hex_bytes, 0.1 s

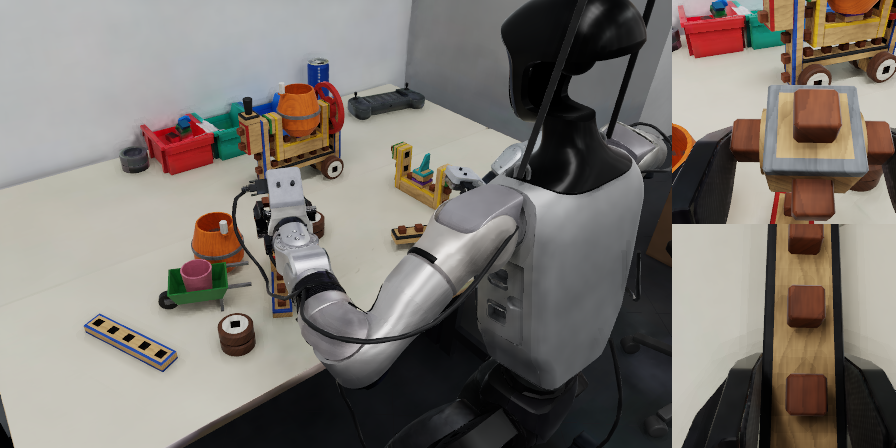R 208 601 858, -67 72 -15, -22 0 98, 31. L -89 480 760, -20 12 97, 98 0 20, 57. Camera 625, 0 57 82, 100 0 0

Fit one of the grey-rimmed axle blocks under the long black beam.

7EC80181F800800800FE7800800800800800800CCF
